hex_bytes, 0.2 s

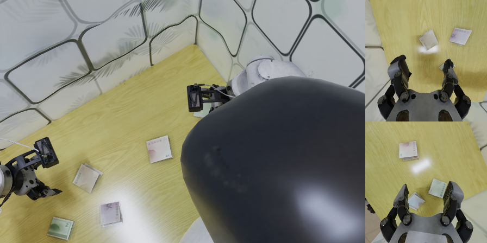R 56 929 375, -60 80 -3, -8 -1 100, 93. L -359 900 171, 40 89 24, 51 1 -86, 86. Camera 1049, 0 94 35, 100 0 0

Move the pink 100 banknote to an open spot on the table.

85A76C8B582A7A57C93A57FF7FF8277B47B489C4A4
